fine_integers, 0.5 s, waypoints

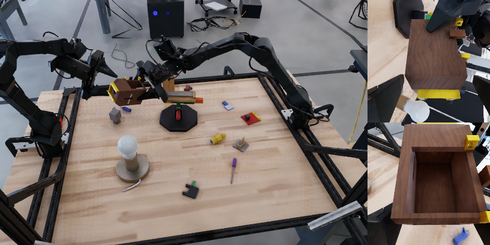R 129 156 155, -30 87 -38, 89 40 21, 66. L 123 237 199, -32 -86 -40, -2 -42 91, 79. Camera -659 95 726, 72 -11 -69, -15 -99 0
12873,15580,15451,-10122,-18289,-9302,6595,12326,23699,19857,19826,-2325,-3084,7915

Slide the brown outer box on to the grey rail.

12742,14803,15973,-10430,-18265,-9196,2465,12340,26582,20441,19915,-2718,-2672,7980
